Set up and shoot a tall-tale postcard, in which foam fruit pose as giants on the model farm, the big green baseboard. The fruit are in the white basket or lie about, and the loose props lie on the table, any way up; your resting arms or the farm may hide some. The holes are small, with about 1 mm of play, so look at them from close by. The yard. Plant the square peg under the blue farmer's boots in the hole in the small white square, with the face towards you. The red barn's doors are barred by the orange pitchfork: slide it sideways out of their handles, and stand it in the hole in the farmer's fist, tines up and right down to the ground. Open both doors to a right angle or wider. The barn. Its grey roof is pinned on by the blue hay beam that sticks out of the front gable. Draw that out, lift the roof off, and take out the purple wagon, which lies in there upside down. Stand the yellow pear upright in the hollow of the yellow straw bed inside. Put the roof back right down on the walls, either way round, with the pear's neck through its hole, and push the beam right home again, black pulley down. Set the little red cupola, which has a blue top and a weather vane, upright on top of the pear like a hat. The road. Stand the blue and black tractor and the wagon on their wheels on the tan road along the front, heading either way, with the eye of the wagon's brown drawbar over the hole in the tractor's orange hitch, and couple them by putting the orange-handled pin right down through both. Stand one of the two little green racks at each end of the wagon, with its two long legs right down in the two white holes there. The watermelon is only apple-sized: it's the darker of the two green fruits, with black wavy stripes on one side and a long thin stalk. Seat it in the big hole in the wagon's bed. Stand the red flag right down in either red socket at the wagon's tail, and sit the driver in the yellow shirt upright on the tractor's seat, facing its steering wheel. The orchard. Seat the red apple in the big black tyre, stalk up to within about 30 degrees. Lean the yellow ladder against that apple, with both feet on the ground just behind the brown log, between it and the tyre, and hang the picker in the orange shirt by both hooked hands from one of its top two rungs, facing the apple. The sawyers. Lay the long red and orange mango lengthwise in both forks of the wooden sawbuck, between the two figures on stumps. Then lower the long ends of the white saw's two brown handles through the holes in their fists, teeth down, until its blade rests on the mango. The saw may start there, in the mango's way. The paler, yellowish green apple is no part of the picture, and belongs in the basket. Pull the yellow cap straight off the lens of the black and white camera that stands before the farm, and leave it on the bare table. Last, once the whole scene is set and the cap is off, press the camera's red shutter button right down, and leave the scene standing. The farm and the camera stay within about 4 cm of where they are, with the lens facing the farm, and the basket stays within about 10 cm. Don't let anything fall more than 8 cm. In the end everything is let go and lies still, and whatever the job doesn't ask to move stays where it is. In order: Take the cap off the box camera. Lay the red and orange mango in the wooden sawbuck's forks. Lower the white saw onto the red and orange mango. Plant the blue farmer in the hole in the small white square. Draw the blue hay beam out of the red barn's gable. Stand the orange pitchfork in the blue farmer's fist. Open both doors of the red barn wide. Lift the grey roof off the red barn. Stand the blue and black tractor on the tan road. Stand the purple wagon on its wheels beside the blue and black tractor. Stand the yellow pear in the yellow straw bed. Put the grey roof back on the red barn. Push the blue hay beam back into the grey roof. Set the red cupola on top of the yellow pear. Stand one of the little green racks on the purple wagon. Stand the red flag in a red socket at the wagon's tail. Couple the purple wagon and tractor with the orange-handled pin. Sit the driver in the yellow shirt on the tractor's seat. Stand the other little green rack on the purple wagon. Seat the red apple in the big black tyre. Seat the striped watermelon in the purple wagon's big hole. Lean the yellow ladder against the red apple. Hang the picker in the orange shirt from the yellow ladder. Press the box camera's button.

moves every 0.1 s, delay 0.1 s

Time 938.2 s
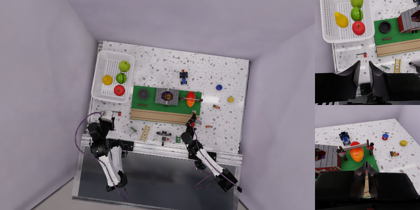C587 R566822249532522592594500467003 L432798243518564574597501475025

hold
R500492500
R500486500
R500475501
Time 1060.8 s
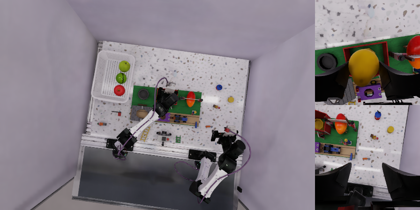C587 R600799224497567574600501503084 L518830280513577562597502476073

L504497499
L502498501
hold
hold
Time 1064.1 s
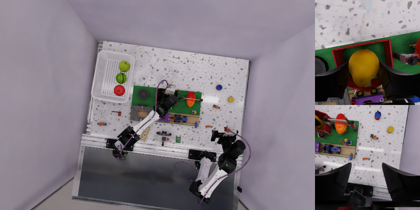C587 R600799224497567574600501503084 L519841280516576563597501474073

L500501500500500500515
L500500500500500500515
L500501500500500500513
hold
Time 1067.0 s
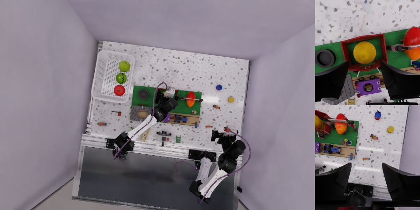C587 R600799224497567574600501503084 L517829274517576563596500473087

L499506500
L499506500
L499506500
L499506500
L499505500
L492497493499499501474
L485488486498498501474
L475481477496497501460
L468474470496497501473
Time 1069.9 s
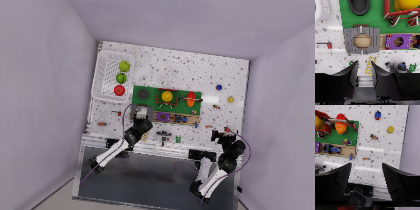C587 R600799224497567574600501503084 L476820236505585552599501489036

L488518487496499502500
L492513490
L496510495
L498511497
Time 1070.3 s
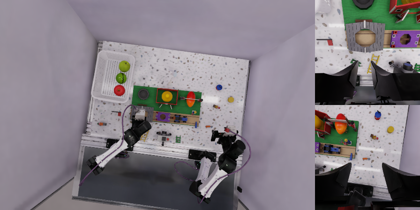C587 R600799224497567574600501503084 L473824233502587550599503490036

L499513498
L500511499
L501510500
L501510501
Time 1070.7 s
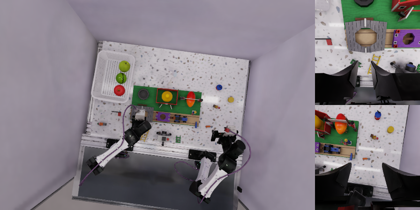C587 R600799224497567574600501503084 L472826233502587550599504490036

L501508501
L500507500
L501505499
L500505498
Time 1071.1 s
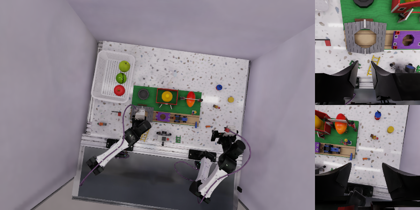C587 R600799224497567574600501503084 L473827234502586550600502491036

L499505497
L499506497
L499505498
L499503499
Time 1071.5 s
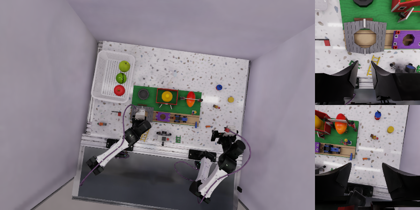C587 R600799224497567574600501503084 L473828233503587549600502491036

hold
hold
hold
hold
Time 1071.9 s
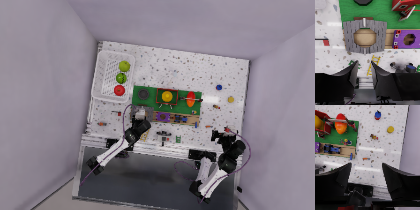C587 R600799224497567574600501503084 L473829233503587549600502491036

L500507503
L501515506
L501514506
L503515507
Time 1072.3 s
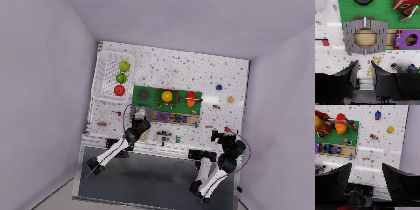C587 R600799224497567574600501503084 L472831234503587549600502491036

L505513508
L504514507
L503513506
L504511506
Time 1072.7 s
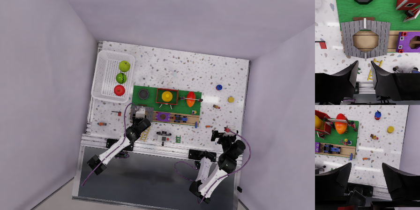C587 R600799224497567574600501503084 L472835235503587549600502491036

L504509506
L503508505
L502508504
L502509504
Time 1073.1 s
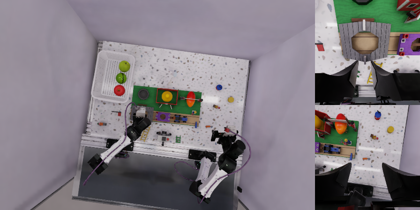C587 R600799224497567574600501503084 L473838237503587549600502490036

L502508503
L502506503
L502503502
L501501501
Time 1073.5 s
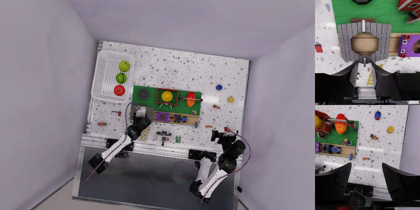C587 R600799224497567574600501503084 L473840237503587549600502490036

hold
hold
hold
L500501500500501500465
L500501501500501500465
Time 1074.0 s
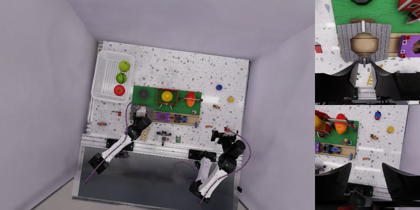C587 R600799224497567574600501503084 L473840237503587549600502490029

L500500501500500500478
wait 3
L499490500
L499480500
L499472499
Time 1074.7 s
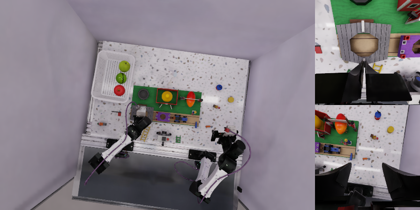C587 R600799224497567574600501503084 L473840238504587549599502490005

L500464500
L501465501
L500468500
L499475499
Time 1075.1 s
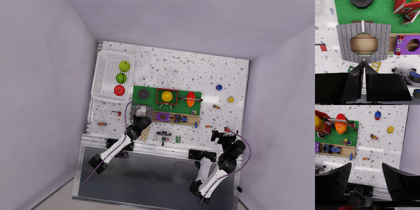C587 R600799224497567574600501503084 L473834238503588548599502490005

L499478499
L500482500
L501484501502500498496
L502485502503500498496
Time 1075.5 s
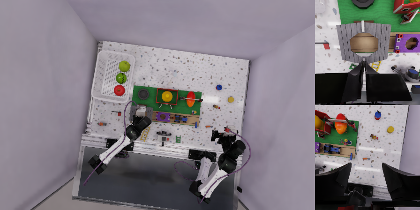C587 R600799224497567574600501503084 L473831237502588547599504490005

L502485502503500497496
L502485502503500497496
L502486502503500497496
L502488503502500498496
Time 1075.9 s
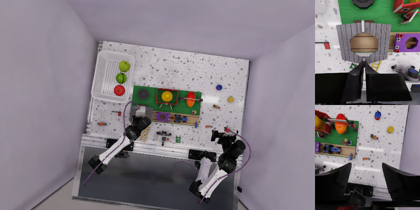C587 R600799224497567574600501503084 L472830237502588548599503490005

L502492502
L501497501
hold
L499502500
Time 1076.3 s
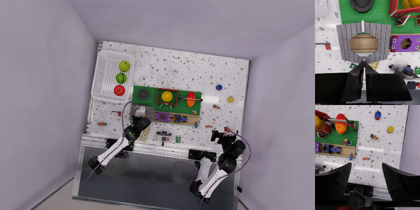C587 R600799224497567574600501503084 L473827237504587549599501490005

hold
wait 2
L502491491
L504481481
L501463464
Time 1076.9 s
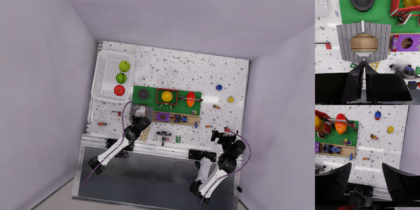C587 R600799224497567574600501503084 L473826237504587548599502489005

L497450451
L500440459500496500496
L505436473500494501496
L520450505499492504496
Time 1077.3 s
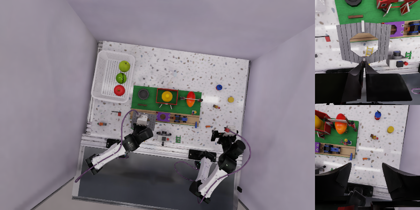C587 R600799224497567574600501503084 L478809225511586549599497483005

L533466527499493506496
L542486544498494507496
L545493553499496506496
L544497558500498503496
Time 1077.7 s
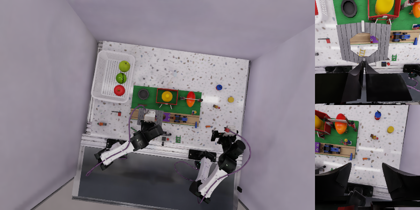C587 R600799224497567574600501503084 L492798234505587548599500489005

L543494559
L541505560
L540517560
L535530547499503501496
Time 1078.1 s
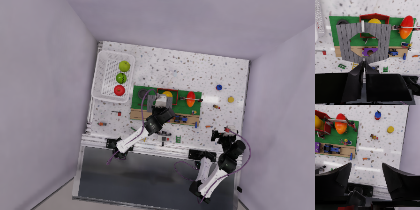C587 R600799224497567574600501503084 L506797255503586550600500492005

L534534536499503500496
L527531521500503499496
L525524516501502497496
L519519510502502496496
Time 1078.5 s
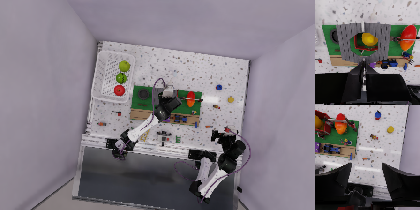C587 R600799224497567574600501503084 L514809267500588548600504492005

L513519506502501496496
L509519502
L505517499
L505506500501501497496
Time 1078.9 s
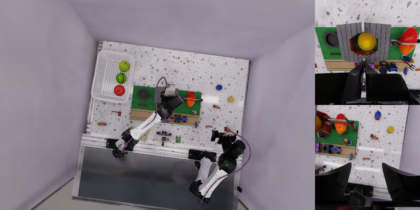C587 R600799224497567574600501503084 L516815269501588548600504491005

L505500499502501497496
L504496498501501497496
L503496498501501497496
L502497497
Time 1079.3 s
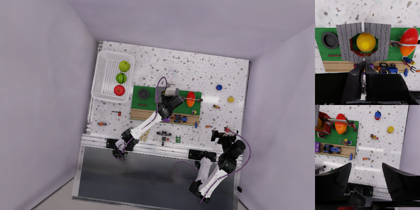C587 R600799224497567574600501503084 L517817269501587548600503491005

L502497497
L501497497
L501495497
L501493498
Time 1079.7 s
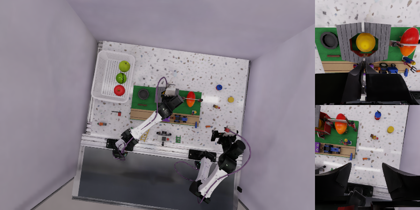C587 R600799224497567574600501503084 L517818269502588548600503491005

L501494498
L500498498
L500502499
L500504499
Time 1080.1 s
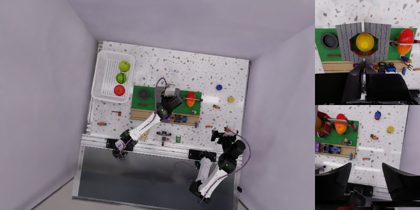C587 R600799224497567574600501503084 L518815269504587550600500491005

L501503499
L501503499
L501503499
L501503499
L500503500
L500503500
L500503500
L500508500
L500512500
L500512500
L501510501
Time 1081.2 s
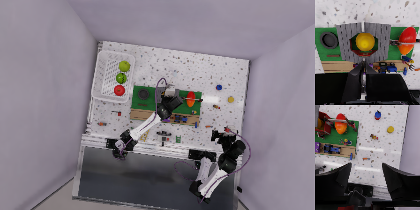C587 R600799224497567574600501503084 L517817268503587548600502490005

L503507502
L503506502
L503505501
L503501502
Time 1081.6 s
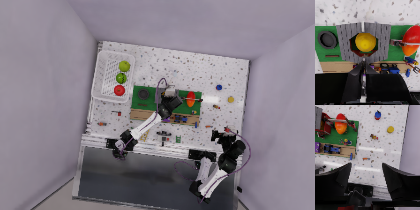C587 R600799224497567574600501503084 L517821268502588548599503490005

L503500502
L503502501
L503503501
L503504502
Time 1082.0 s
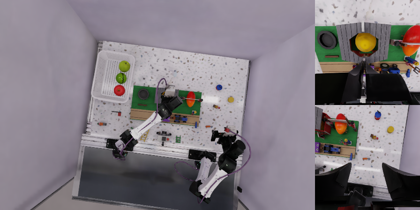C587 R600799224497567574600501503084 L517821268503588548599502490005

L503504502
L503504502
L503504502
L503504502
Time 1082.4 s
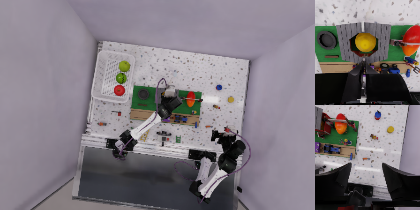C587 R600799224497567574600501503084 L517821268503587548599502490005

L503504502
L503504502
L503503502
L503503502
